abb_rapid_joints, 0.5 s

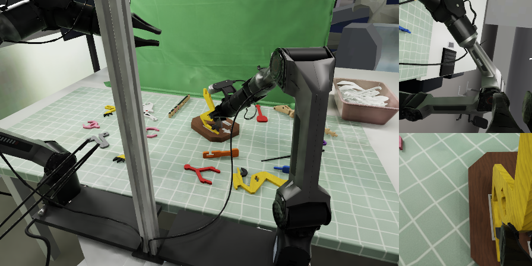R joints 24 107 -65 64 23 -85, 399 -33 91, 42 56 -71, 81 -59 2, 20. L joints -21 49 -63 -58 58 -37, 157 67 406, 35 -90 -27, 13 -23 96, 20. Camera -390 -207 531, 81 25 -54, 29 -96 0
T_ROB_R: MoveAbsJ [23.6,107.3,-65.0,64.1,23.0,-85.0], vmax, fine, tool0;
T_ROB_R: g_MoveTo 19.7;
T_ROB_L: MoveAbsJ [-21.1,49.5,-63.2,-58.1,58.0,-37.0], vmax, fine, tool0;
T_ROB_L: g_MoveTo 19.6;

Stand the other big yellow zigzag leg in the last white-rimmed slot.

T_ROB_R: MoveAbsJ [23.6,106.9,-65.0,63.6,23.3,-84.7], vmax, fine, tool0;
T_ROB_R: g_MoveTo 22.0;
T_ROB_L: g_MoveTo 20.7;
